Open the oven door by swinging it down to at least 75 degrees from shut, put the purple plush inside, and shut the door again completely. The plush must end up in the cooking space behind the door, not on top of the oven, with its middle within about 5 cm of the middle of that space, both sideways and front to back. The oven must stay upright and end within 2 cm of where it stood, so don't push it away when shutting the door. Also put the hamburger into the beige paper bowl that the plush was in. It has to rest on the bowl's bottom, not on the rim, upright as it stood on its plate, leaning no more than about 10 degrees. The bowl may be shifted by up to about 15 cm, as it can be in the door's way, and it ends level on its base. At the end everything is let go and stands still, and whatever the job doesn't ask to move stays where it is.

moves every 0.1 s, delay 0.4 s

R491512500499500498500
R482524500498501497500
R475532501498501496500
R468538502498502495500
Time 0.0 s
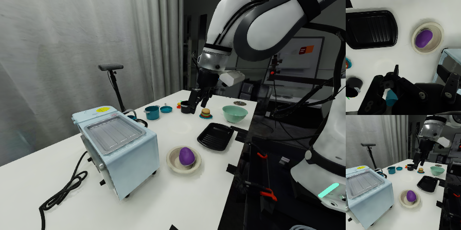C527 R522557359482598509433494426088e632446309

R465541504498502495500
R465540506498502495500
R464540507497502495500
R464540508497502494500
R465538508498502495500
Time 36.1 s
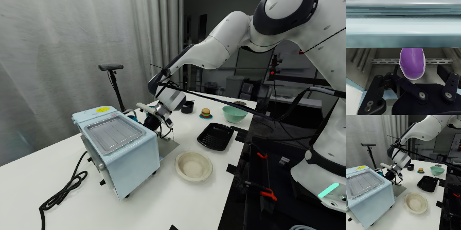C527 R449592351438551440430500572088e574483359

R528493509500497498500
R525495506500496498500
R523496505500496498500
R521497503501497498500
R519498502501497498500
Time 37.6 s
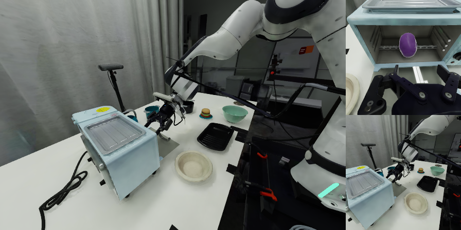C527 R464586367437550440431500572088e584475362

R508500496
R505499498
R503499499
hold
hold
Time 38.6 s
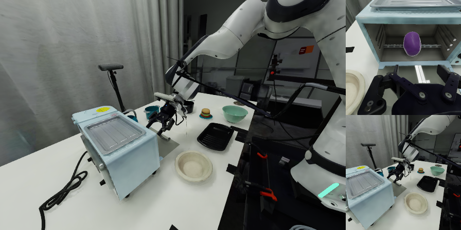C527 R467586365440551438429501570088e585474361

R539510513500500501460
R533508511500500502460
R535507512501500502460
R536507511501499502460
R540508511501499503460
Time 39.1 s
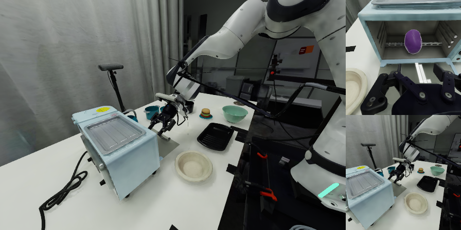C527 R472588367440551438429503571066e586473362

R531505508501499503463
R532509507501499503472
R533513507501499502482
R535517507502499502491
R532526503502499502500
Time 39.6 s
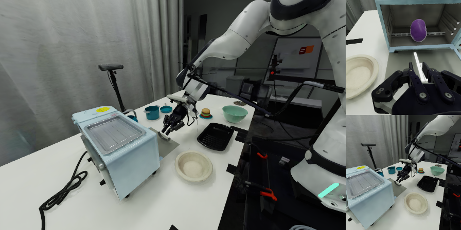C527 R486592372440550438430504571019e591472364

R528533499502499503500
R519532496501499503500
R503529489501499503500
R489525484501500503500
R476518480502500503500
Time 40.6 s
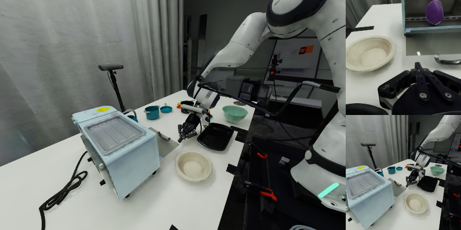C527 R500605367441549435428505569000e594473368

R473441483502503501500
R470439476502503501500
R465444467501503501500
R462451462
R463465463
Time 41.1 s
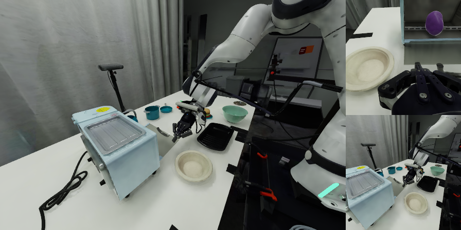C527 R492592362441549436427502569000e593468361

R467477469501503501500
R472487476502503500500
R479494486501503501500
R481496490501504501500
R480497493501504501500
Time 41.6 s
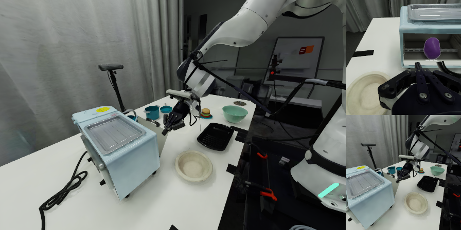C527 R482577350441549435427502568000e594461351

R480497493501504501500
R481498495501504501500
R480497495501504502500
R479497495501504502500
R479497495501504502500
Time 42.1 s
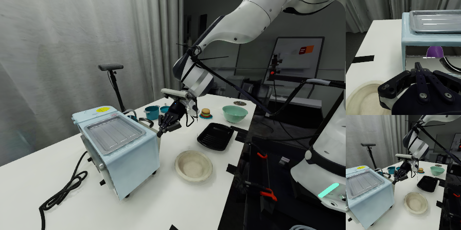C527 R479576345442550435427503568000e593460349

R478497494501503502500
R478498495501503501500
R480498497501504501500
R481499500501504502500
R483499501501504502500
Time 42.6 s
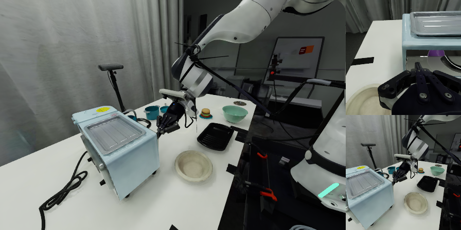C527 R477576342442550435427503568000e593460348

R483499502501504502500
R484499502501504502500
R484499502501504502500
R486500501501502502500
R490501500
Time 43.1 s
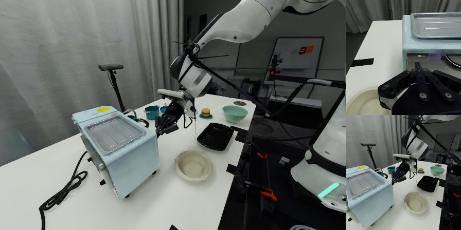C527 R476575341442550436427503568000e592460347

R494502501
R496502500
R497501499
R498500498
R498499497
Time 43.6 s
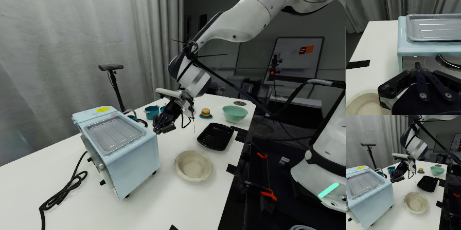C527 R473575342440550438429501571000e592461347

R499499497
R499499497
R509497508502500498500
R520495519504500496500
R530493529506499494500
R532493529506499493500
R539492531507499492500
R545492531507499491500
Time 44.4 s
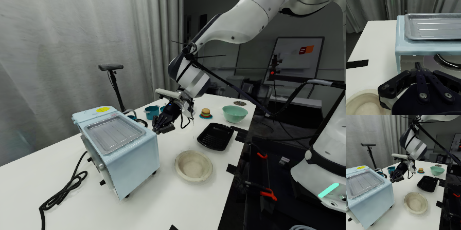C527 R472575343439550439429501571000e592461348

R551492533507498490500
R546493526505498491500
R547494527505498490500
R549496528505498490500
R552497532506498489500
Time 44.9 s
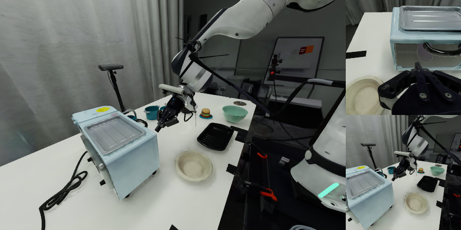C527 R479574356441559444430498571000e595458346

R546496525504499490500
R546497526504499490540
R547499527504499490540
R549500532505498489540
R544500525504498490540
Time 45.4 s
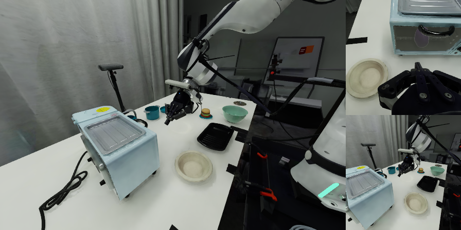C527 R489574368446568450430497571000e599456344

R544499526504499490540
R544499529504499490540
R546499533505499489540
R541498527504499491540
R541498528504499491531
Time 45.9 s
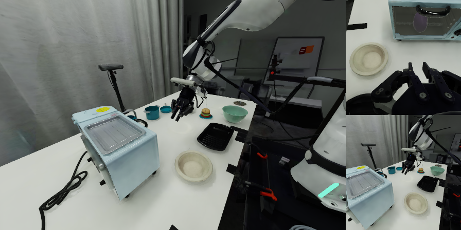C527 R498575379452575455429497571039e601455344

R542498530504499490522
R545499535505499489514
R539498528504499490500
R540498528504499490500
R541499530504499490500
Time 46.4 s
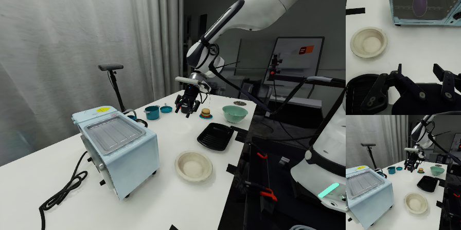C527 R507576391457582461429496570084e603455345

R545500534504499489500
R540500528503500490500
R540501530503500490500
R541503531504500490500
R543504536504499489500
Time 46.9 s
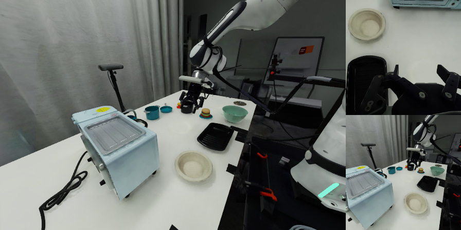C527 R516577404464588469429496570088e604455346

R538504530503500490500
R539505532503500490500
R540505533504500489500
R543505537505500488500
R538504531504500490500
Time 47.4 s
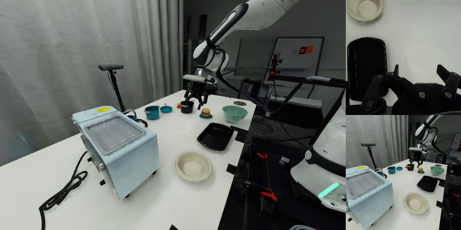C527 R526577416471593476428495570088e605455348

R538505532504501490500
R540505535505501490500
R543506539506501489500
R538505533505501491500
R538506534505501491500
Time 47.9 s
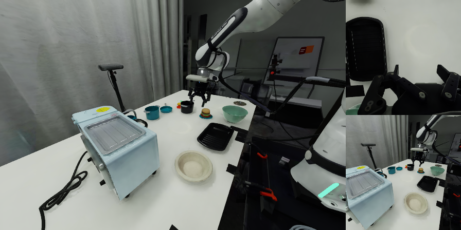C527 R535579428479596483428496569088e605456351

R539506537505500490500
R542506540506500489500
R538505534505501490500
R535505531505501491500
R532505527504501492500
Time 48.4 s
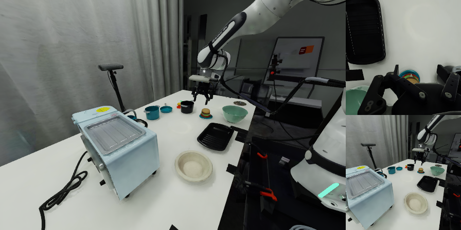C527 R544580439485598489427497569088e605458354

R531504525504501492500
R530504522503501493500
R528503519503501493500
R526503516502501494500
R525503514502501494500
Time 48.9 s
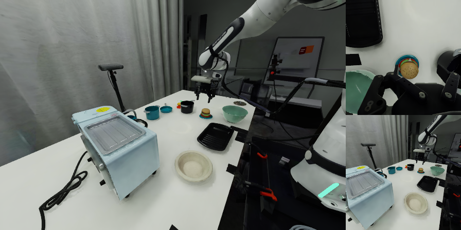C527 R551581449492600495427497568088e604460357

R525503513502501494500
R525503513502501494500
R525502513502501494500
R523502510501501495500
R521502508501501495500
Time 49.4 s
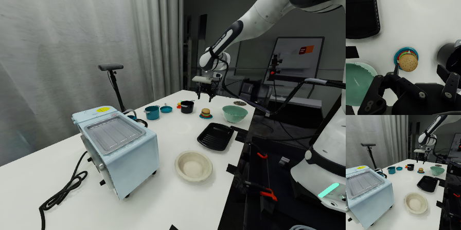C527 R554581454494600498427497568088e604461359

R520502506501501495500
R520502505501501495500
R520501504500501495500
R519501504500501496500
R517501502500501497500
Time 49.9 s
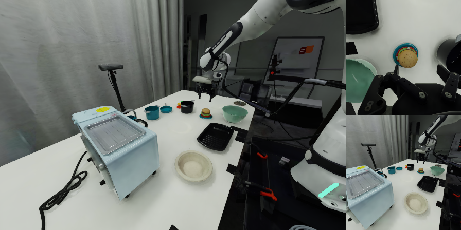C527 R555582456495600500427497568088e604462359

R512501500
R507500498
R502500496
R500500495
R500500495
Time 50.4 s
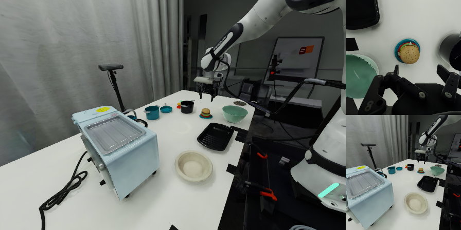C527 R560582458498600501428498569088e604462360

R500499495
R499499496
R499498497
R499498498
R500498498
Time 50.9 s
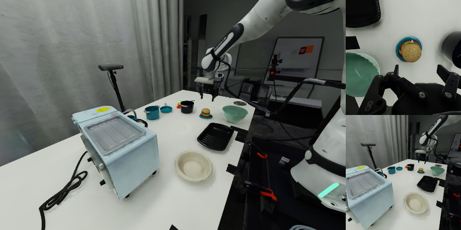C527 R560582458499600500428499569088e605462360

R500498499
R500498499
R500498499
R500498499
hold
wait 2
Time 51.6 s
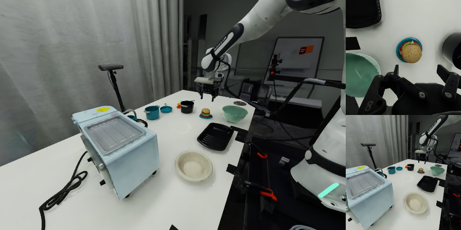C527 R560582458499600500428499569088e605462360

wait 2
R500515497
R501530493
R500532494
R498537497
R497539501
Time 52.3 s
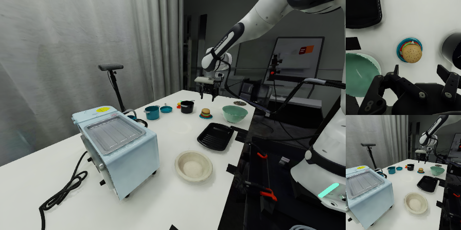C527 R560582457499600500428500569088e605462360

R496530504
R496528506
R495526507
R495520507
R495521507
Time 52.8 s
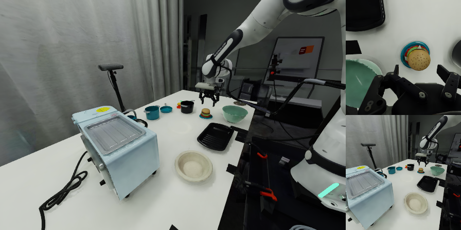C527 R562594452500600498427502569088e603464362

R495520508
R495520508
R495517508
R494516508
R494515508
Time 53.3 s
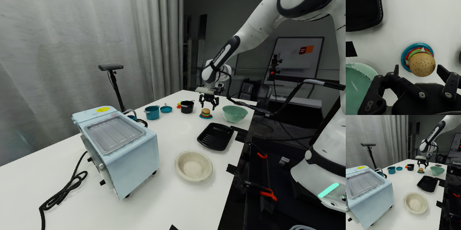C527 R562599452500600498427502569088e602466364

R494516508
R494516508
R494517508
R495515508
R495512508
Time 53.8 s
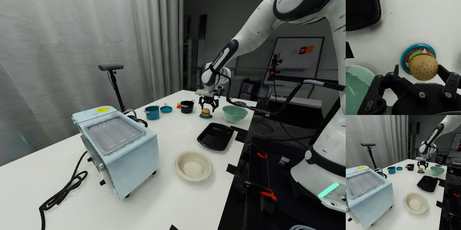C527 R562603452501600498427502569088e601467365

R495509508
R494507508
R494507508
R495507507
R496505506
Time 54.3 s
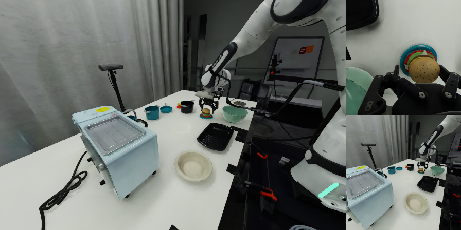C527 R562605452501600498427502569088e601469366

R497503505
R498500504
R499499502
hold
hold
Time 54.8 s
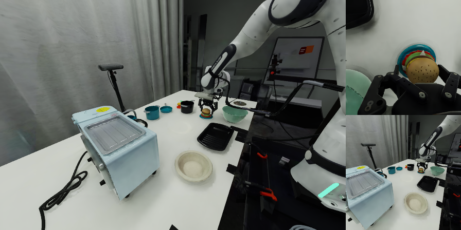C527 R561607454499600500428499569088e600470367

hold
R502499499
R502499499
hold
hold
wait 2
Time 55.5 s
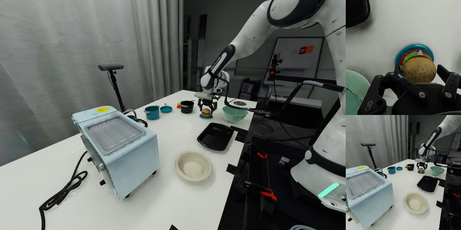C527 R560607454499600500428499569088e600470368

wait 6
R501499499499500499460
R501499499499500499460
R500499499500500500460
R499499501500500500460
R500500500500500500460
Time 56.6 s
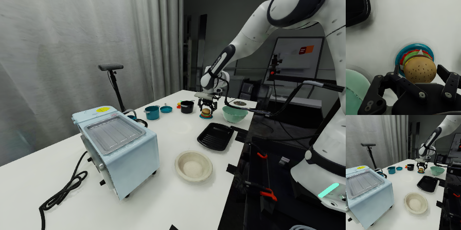C527 R561607454499600500428499569085e600470368

R500500500500500500460
R500500501500500500460
R500500501
R500500501
R500500501
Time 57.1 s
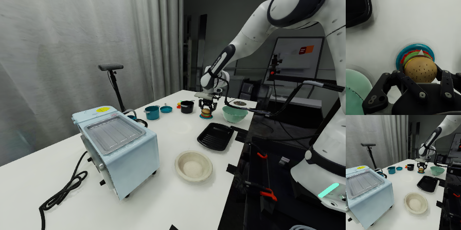C527 R561607454499600500428500569069e600469367

R500500501
R500500501
R500500501
R500500500
R500500500
R500480500
R500461500
R500442500
R501431499
R499430490
R497434482
R493454469
R491473458
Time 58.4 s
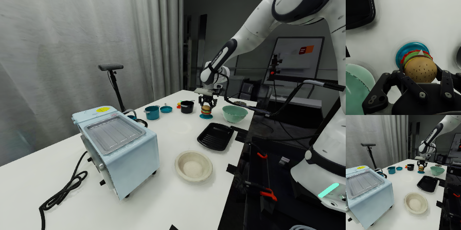C527 R560595455499600499428500569069e602466363

R490488450
R495497459
R495500459502502498490
R495500459503502498490
R492500456503502499490
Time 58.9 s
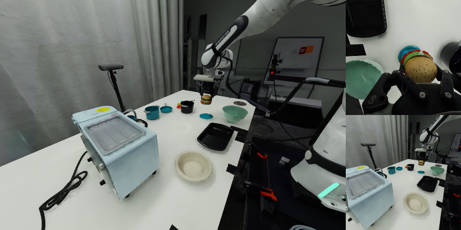C527 R555577445498600498427500568069e606457352

R493499465504501499490
R492498464505501500490
R492498463505501500490
R490499458505501500490
R493499466505501500490
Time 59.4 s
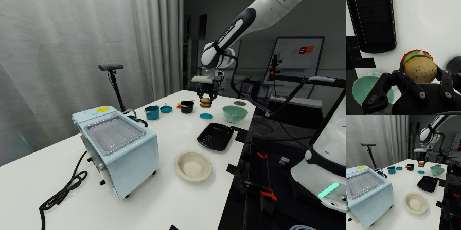C527 R551577431499600495427502568069e607453345

R492499465505501500490
R492498464505501500490
R490499459505501500490
R492498468505501500490
R492498466506501500490
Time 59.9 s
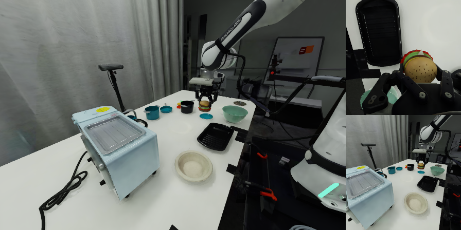C527 R545577416499600495427503568069e609450338

R491498465506501500490
R489499460505502501490
R492499469505501501490
R491498468505501501490
R491498466505501501490
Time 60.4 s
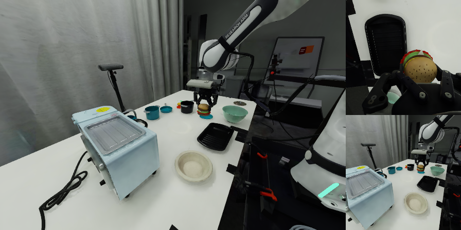C527 R540577402500600495427503568069e611449332

R488498461505502501490
R490498468505502502490
R490498467505502502490
R490498466505502502490
R487499461504501502490
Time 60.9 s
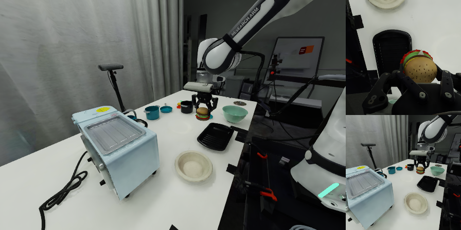C527 R536577390501600496427504568069e613447327

R489499469504501502490
R488499467504502503490
R488498465504502503490
R486498460504502503490
R488498467503502503490
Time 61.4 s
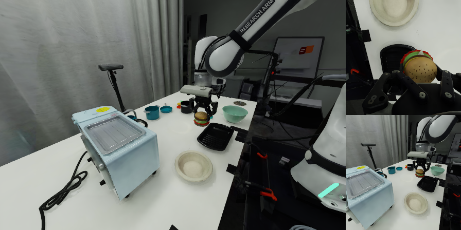C527 R531577375502600497426504568069e614447323

R487500466503502504490
R486502465502503504490
R484503460502503504490
R487503468502503503490
R487508467502502503490
